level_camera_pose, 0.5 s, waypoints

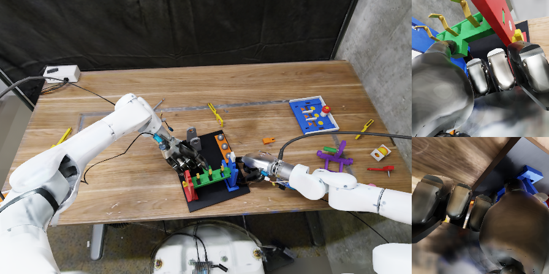R 103 853 401, -55 83 -14, 27 1 -96, 22, tips -17 -149 238, -16 -180 239, 3 -143 142, 23 -147 143, 40 -148 124. L 6 773 386, 75 7 -66, -9 100 0, 12, tips -39 155 228, -40 176 229, -19 151 138, 1 153 133, 18 163 120. Camera 875, 0 83 55, 100 0 0
R526713350445583486527501404022t500500500i500500500m500500500r500500500l500500500 L502693347575507434491600500012t500500500i500500500m500500500r500500500l500500500

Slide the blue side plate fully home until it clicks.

R525713350445582485527501404022i500499500 L502693346575508434491600501021i500501500
